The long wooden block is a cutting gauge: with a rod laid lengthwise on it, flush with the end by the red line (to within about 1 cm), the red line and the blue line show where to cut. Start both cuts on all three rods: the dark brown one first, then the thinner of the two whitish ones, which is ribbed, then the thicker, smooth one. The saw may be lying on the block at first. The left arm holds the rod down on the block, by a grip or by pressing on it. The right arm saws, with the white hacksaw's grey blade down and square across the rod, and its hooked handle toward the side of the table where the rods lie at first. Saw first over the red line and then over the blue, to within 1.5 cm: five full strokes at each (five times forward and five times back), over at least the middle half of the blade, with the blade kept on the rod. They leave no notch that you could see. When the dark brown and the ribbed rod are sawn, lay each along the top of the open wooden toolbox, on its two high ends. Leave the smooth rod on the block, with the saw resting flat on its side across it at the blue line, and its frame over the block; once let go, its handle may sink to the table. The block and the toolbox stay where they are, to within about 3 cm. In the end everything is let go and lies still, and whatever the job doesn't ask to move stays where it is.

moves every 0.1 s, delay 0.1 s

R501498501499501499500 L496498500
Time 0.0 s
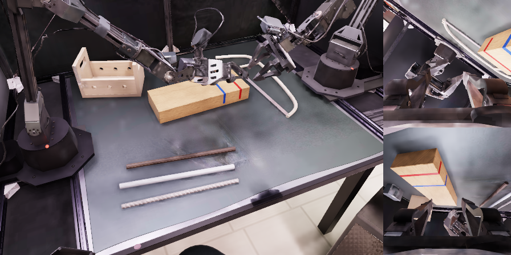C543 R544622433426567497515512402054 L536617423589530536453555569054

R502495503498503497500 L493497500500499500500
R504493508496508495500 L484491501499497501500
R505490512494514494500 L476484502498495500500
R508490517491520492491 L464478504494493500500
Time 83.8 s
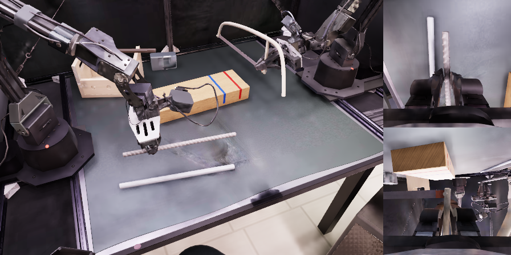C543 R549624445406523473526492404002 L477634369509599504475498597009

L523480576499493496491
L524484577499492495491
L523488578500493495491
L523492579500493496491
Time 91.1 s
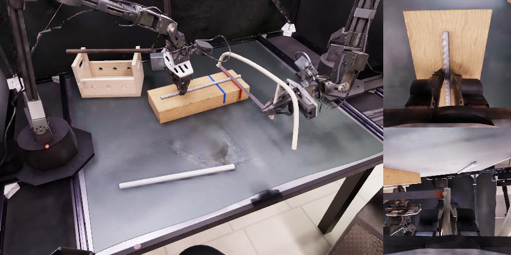C543 R548631397405518474525491404002 L492641434512599505461500592009

R500507516502499498499 L503503503
R491505536 L503503503
R482503554501499498499 L503503503
R474499567498500499499 L502504503
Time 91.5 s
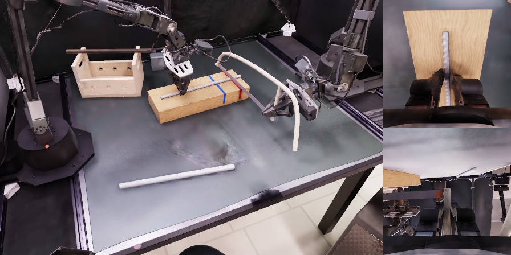C543 R547633401406520471528495404001 L492641434512599505461500592009

R470496573497501500499 L502503503
R471495571496502500499 L503503503
R473495568497502499499 L503503503
R482496552498502499499 L503503503
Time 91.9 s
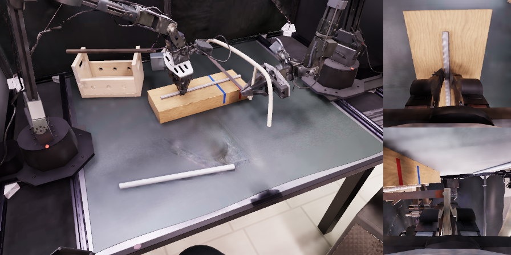C543 R533631428405518473526493404001 L492641434512599505461500592009

R490499539498502499499 L502503503
R499499518 L502503503
R503499506 L502503503
R504500501 L503503504
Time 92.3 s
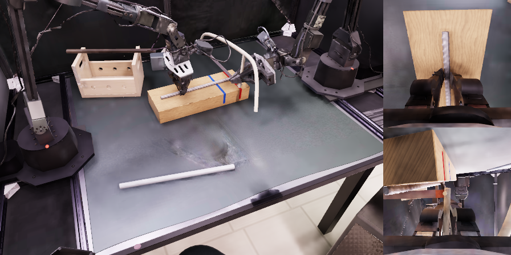C543 R530631438405518475524491403001 L492641434512599505461500592009

R504500500 L502503503
R504500500 L502503503
R504500500 L503503504
R504499500 L503503504
R503499500 L503503504
L502503503
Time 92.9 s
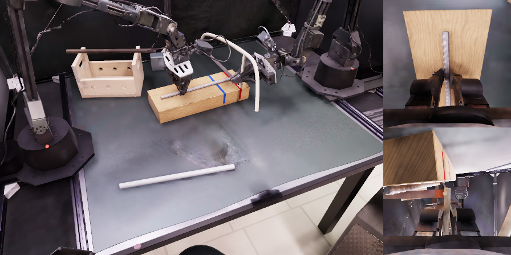C543 R530631438405518474524491403001 L492641434512599505461500592009

L502504503
L503503503
L503503504
L502503503
L502504503
L502503503
L503503503
R503502493501500496499 L503503504
R507503486502501491499 L503503504
R513501466501501493499 L503503504
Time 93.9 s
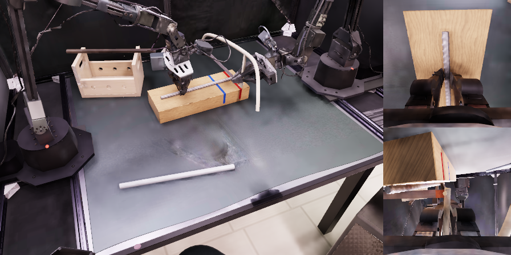C543 R531631437405521476523490403001 L492641434512599505461500592009

R519499449499501497499 L502503503
R525498430 L502503503
R527496420497499500499 L502503503
R528500424498499500499 L503503503
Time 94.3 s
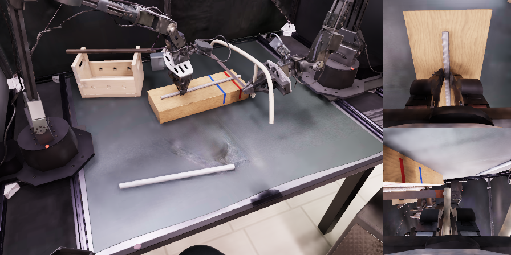C543 R540630415406525475523489403001 L492641434512599505461500592009

R527502432499499499499 L503503504
R521506454502500499499 L503503504
R515508469502500499499 L502503503
R505509495503500499499 L502503504
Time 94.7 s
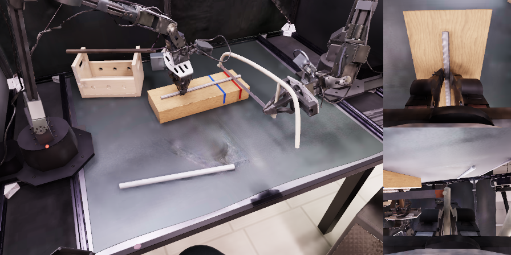C543 R550631396407526473526492404001 L492641434512599505461500592009

R497509513503499499499 L502503503
R487508535 L503503503
R478506552501500499499 L502503503
R469500565 L502504503
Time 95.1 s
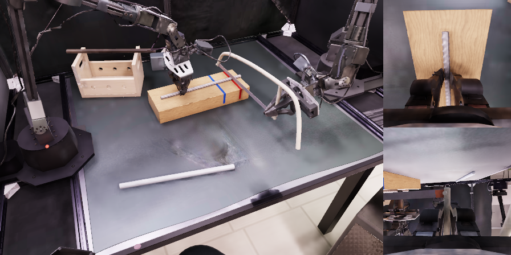C543 R547633404408527471529495404001 L492641434512599505461500592009

R466498571498501500499 L503503503
R467497569498502500499 L502503503
R469498566498502500499 L502503503
R478499551 L502503503
